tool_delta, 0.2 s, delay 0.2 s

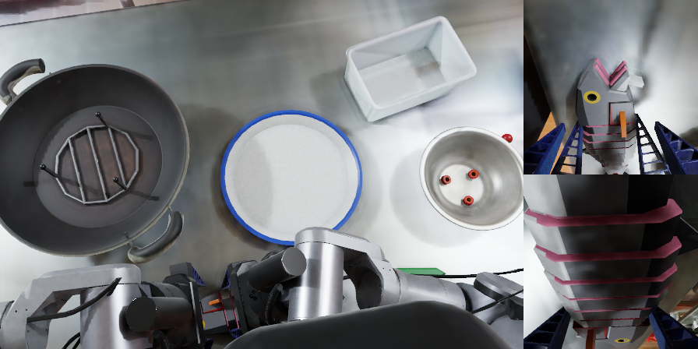R -57 821 12, -39 91 -10, 24 0 -97, 72. L -97 780 6, 20 98 3, -20 1 98, 89. Camera 838, 0 95 31, 100 0 0

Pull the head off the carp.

R500500500500500500459 L495497509497493495501
